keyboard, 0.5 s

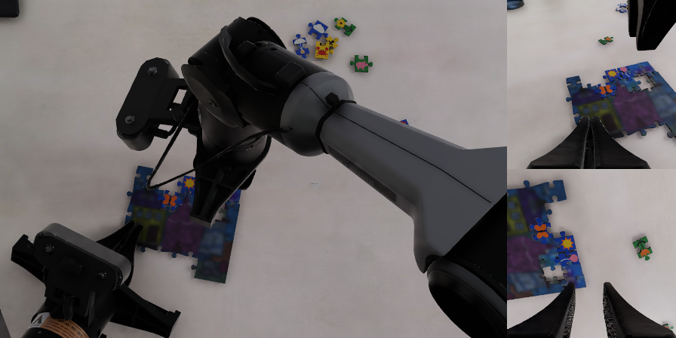R 23 789 262, 1 100 0, 36 0 93, 23. L -74 820 195, 37 50 78, 90 1 -44, 1. Camera 831, 5 95 31, 100 -6 0

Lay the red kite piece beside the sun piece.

R> d67 f3 w17 e13 z6 L> x1
